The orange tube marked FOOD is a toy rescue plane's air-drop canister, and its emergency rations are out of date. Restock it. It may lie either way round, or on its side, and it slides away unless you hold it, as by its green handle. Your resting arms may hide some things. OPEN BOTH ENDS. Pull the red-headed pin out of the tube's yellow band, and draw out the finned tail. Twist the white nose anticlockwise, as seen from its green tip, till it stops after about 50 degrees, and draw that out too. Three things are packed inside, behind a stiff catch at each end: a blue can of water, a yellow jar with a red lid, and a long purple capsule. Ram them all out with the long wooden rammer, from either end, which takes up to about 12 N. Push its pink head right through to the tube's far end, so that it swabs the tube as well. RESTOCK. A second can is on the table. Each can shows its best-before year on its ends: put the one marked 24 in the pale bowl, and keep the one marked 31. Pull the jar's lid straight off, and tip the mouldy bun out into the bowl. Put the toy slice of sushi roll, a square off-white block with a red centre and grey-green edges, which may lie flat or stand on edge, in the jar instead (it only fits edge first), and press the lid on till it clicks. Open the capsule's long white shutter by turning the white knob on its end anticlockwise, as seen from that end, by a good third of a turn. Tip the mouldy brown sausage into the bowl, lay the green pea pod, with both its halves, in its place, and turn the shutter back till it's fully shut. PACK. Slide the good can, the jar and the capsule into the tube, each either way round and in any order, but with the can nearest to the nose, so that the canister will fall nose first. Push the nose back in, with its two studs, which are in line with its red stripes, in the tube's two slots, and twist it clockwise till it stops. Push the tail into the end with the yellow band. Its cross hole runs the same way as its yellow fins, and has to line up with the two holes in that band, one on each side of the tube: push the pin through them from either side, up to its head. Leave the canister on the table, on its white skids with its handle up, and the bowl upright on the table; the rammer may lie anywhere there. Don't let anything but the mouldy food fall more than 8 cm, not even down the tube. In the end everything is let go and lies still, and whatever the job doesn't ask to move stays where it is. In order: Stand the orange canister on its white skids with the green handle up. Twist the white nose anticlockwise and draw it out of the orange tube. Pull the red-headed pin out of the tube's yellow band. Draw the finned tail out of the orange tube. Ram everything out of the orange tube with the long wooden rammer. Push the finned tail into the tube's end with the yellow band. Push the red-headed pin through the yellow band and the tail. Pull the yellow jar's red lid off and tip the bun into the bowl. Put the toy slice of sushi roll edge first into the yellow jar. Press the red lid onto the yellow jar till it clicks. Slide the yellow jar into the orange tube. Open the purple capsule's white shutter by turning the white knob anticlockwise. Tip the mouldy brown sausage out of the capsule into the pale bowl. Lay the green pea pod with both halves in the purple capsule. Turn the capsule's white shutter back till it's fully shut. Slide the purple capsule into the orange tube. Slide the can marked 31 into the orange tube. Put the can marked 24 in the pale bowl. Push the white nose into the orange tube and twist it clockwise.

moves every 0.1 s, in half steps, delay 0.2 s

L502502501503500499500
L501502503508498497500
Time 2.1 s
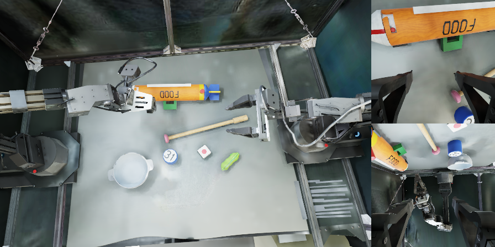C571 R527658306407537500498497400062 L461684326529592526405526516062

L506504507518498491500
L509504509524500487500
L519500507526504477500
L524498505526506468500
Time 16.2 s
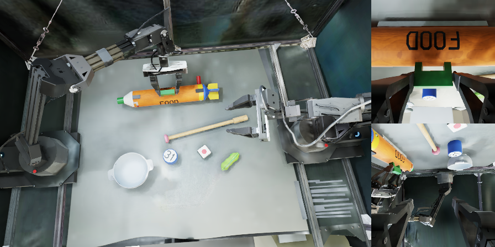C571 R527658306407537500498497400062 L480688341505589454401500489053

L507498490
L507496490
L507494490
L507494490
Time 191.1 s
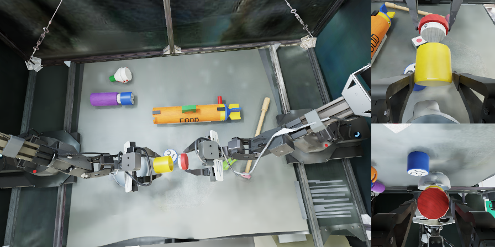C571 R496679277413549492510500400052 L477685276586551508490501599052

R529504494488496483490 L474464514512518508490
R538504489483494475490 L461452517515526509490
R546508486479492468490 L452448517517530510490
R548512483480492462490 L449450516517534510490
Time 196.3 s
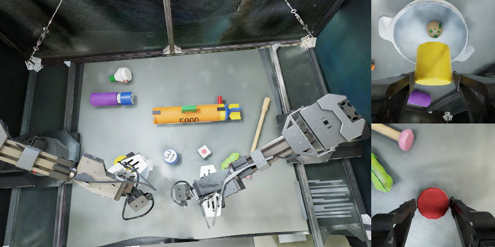C571 R526702256528596501509499400052 L445682277476591534580500559052

R498500499500500500514
R500500500500498500511
R500500500500500500508
hold
hold
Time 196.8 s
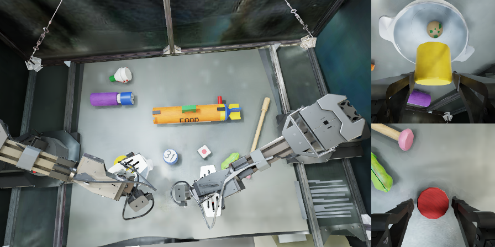C571 R526702256528596501509499400061 L445682277476591534580500559052

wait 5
R497488501
R493478501
R486458502498498504500
R480444504497498507500
R478432514492494516500
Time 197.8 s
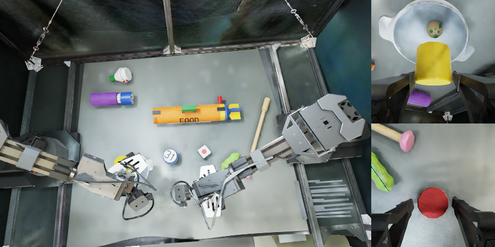C571 R526700256529596502509499400061 L445682277476591534580500559052

R476430522489490524500
R481444540487486532500
R492460551486484535500
R498470561484484539500
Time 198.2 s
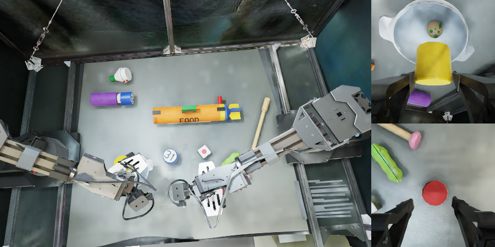C571 R523691258518598498516496401061 L445682277476591534580500559052

R502478567484484539500
R504488572483484541500
R507496576484484539500
R508502574484484539500
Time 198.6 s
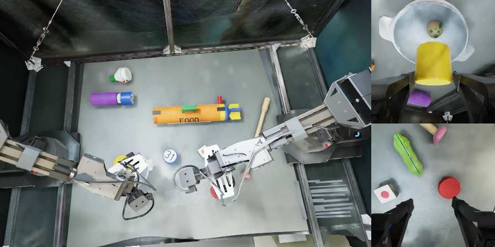C571 R523687269495599489530491405061 L445682278476591534580500559052

R510506573484484539500
R510510569486488535500
R509514566487490533500
R507518556487492529500
